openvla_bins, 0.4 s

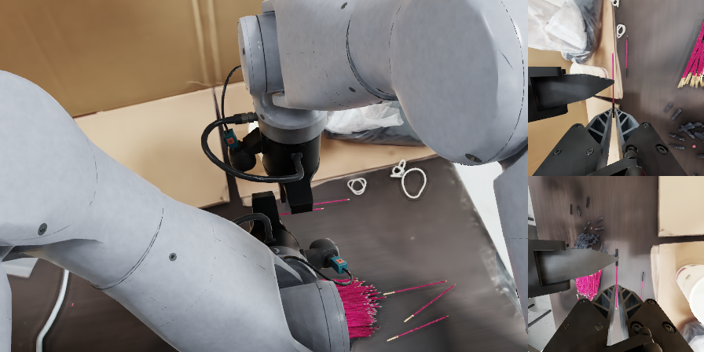R 38 41 802, 5 66 75, -15 -74 66, 1. L -8 58 798, -11 -34 93, 12 93 36, 4. Camera 845, 0 -41 -91

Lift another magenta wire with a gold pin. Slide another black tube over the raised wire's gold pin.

128 128 128 128 128 128 0 129 128 128 128 128 128 58
